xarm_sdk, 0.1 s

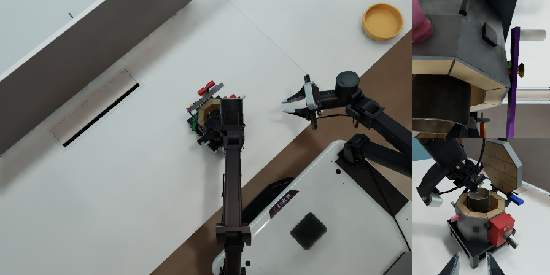R 274 -181 230, 61 76 -24, 79 -62 3, 27. L 412 10 176, 52 -3 -86, 6 100 1, 4. Camera 204 200 1200, 17 -13 -98, -69 -73 -2
right.set_servo_cartesian([274.3, -180.8, 229.9, 172.1, -76.0, 59.5])
right.set_gripper_position(261)
left.set_servo_cartesian([412.3, 9.5, 176.1, 179.5, 31.1, 176.2])
left.set_gripper_position(38)

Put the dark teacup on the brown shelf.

right.set_servo_cartesian([274.6, -180.3, 225.7, 180.1, -75.9, 51.9])
right.set_gripper_position(268)
left.set_servo_cartesian([414.5, 7.8, 178.4, 179.9, 31.7, 176.4])
left.set_gripper_position(0)
